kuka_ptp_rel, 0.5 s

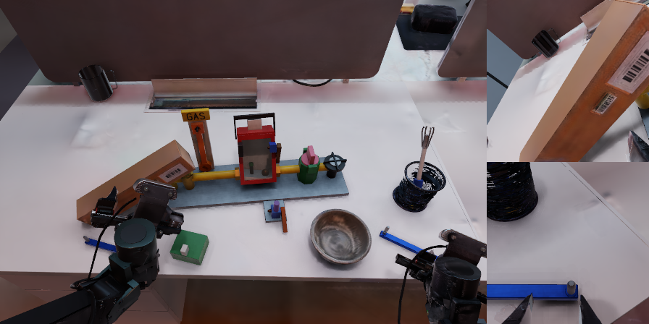R joints -1 53 11 11 25 15, 277 -369 59, 76 -41 -51, -47 -88 1, 29. L joints -31 67 24 28 -50 25, 342 261 163, 92 34 -20, 16 -79 -59, 87. Camera 0 1 707, 63 7 -77, 6 -100 -4

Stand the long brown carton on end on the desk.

R: PTP_REL {A1 -3.94, A2 3.32, A3 -1.12, A4 4.24, A5 -3.87, A6 -2.19}
R: GRIP(28.1)
L: PTP_REL {A1 -1.31, A2 29.26, A3 15.69, A4 2.66, A5 -13.81, A6 17.72}
